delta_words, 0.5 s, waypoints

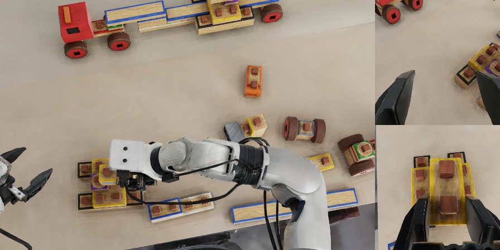R -120 831 180, -69 73 -4, -2 4 100, 31. L -279 803 196, 51 49 71, 81 1 -59, 61. Camera 929, 0 95 32, 100 0 0

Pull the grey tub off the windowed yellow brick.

R left 23 up 5 near 4 tipaway 2 ccw 3 close 31 L left 7 down 6 near 5 tipnear 1 ccw 1 tipleft 1 open 1
